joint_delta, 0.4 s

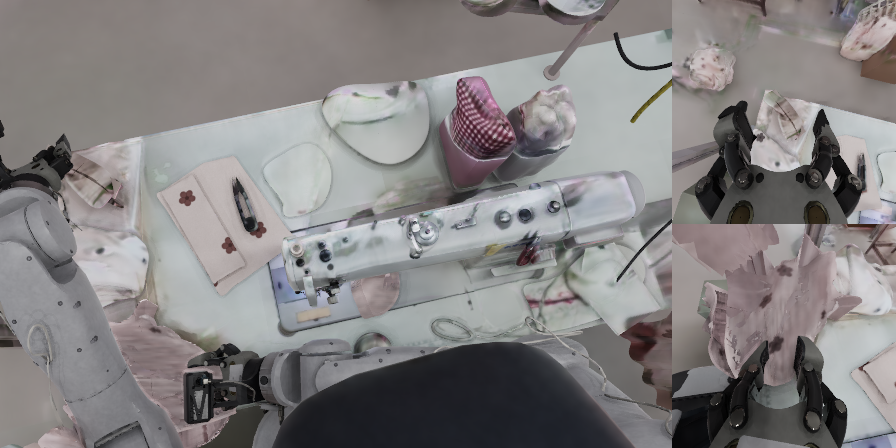R joints -63 -82 12 -95 -74 -3 31, 200 258 69, 16 87 -47, 99 -15 6, 36. L joints 60 -78 -100 -95 82 4 -68, 578 412 201, 74 20 -64, 26 -97 0, 84. Camera 211 25 1006, 20 -4 -98, -22 -98 0

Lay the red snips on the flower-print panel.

R494500492537497490457501 L500500500500500500500501
